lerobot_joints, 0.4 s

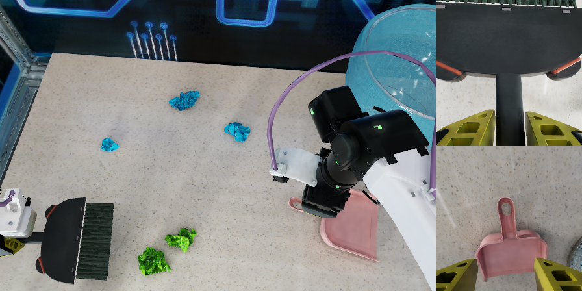R joints 20 120 114 -81 0 -57, 391 -159 148, 6 3 -100, 97 -22 5, 43. L joints 25 101 82 -85 21 108, 265 363 135, -7 -41 -91, -98 -12 13, 22. Camera 167 7 759, 44 3 -90, 9 -100 1
{"right_j1.pos": 20.4, "right_j2.pos": 119.8, "right_j3.pos": 114.5, "right_j4.pos": -80.5, "right_j5.pos": 0.3, "right_j6.pos": -56.5, "right_grip.pos": 46, "left_j1.pos": 25.1, "left_j2.pos": 101.3, "left_j3.pos": 82.2, "left_j4.pos": -84.9, "left_j5.pos": 20.8, "left_j6.pos": 108.4, "left_grip.pos": 23}

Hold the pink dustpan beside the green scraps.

{"right_j1.pos": 23.2, "right_j2.pos": 121.1, "right_j3.pos": 108.6, "right_j4.pos": -75.2, "right_j5.pos": 10.3, "right_j6.pos": -57.8, "right_grip.pos": 47, "left_j1.pos": 25.1, "left_j2.pos": 101.3, "left_j3.pos": 82.2, "left_j4.pos": -84.9, "left_j5.pos": 20.8, "left_j6.pos": 108.4, "left_grip.pos": 18}
